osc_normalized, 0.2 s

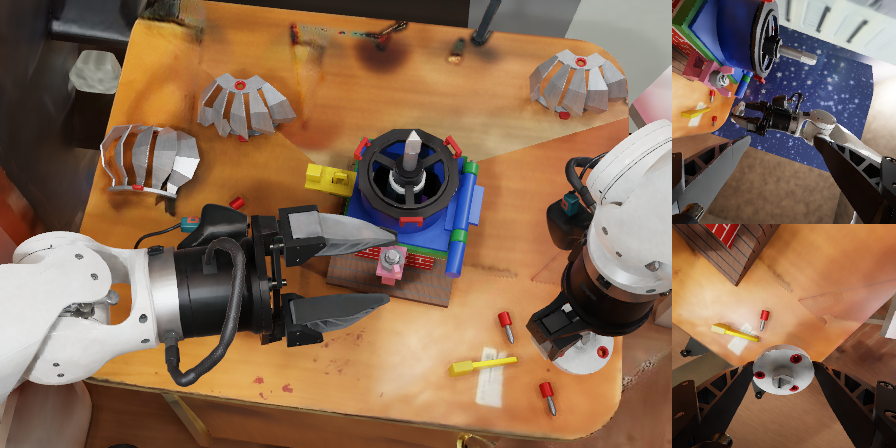R 337 -218 64, -9 5 -99, 49 -87 -9, 68. L 354 -20 205, 14 -99 -6, 29 -2 96, 81. Camera 95 19 924, 39 -1 -92, -2 -100 0

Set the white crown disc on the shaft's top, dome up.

[0.005, 0.017, 0.025, 0.054, -0.036, 0.012, 0.34, 0.009, -0.074, -0.022, 0.008, 0.000, -0.020, -0.97]
